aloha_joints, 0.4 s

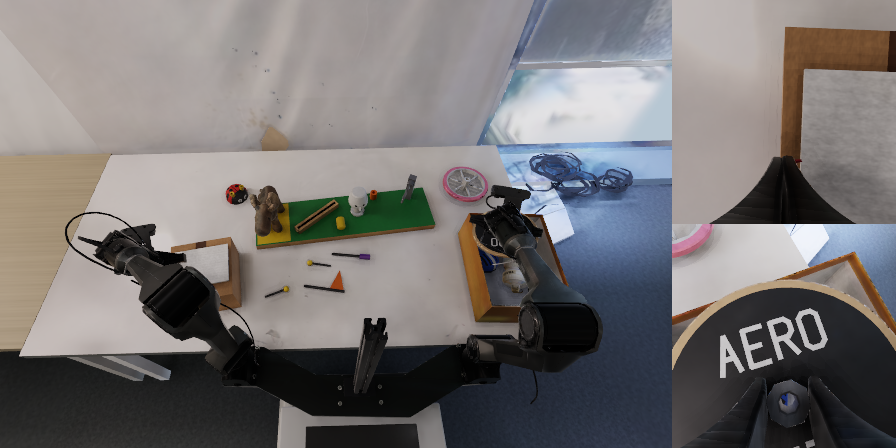R joints 0 76 -50 -34 47 41, 300 -395 184, 41 -44 -80, -44 -86 25, 23. L joints 52 85 -57 -14 56 49, 210 511 139, 26 5 -97, 19 -98 0, 0. Camera -196 46 966, 55 1 -84, 0 -100 -1
[0.909, 1.489, -1.000, -0.249, 0.985, 0.859, 0.00, -0.002, 1.330, -0.868, -0.599, 0.822, 0.716, 0.24]

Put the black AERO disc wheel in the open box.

[0.909, 1.489, -1.000, -0.249, 0.985, 0.859, 0.00, -0.199, 1.382, -0.775, -0.531, 0.615, 0.959, 0.00]
